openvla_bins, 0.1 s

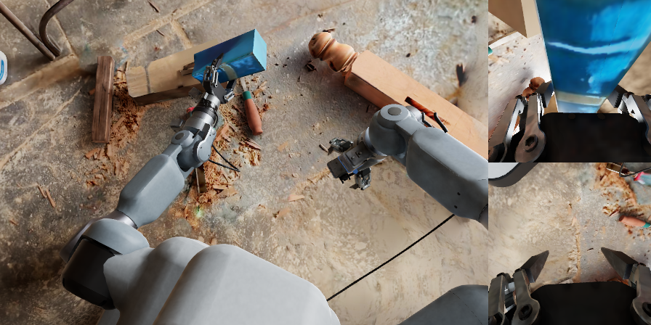R 250 22 1186, -16 29 94, -53 -83 16, 99. L -44 -283 1305, 36 -85 38, -46 -52 -72, 79. Camera 1431, 0 -19 -98

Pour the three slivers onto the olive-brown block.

128 128 128 128 128 128 252 127 128 126 127 129 128 138
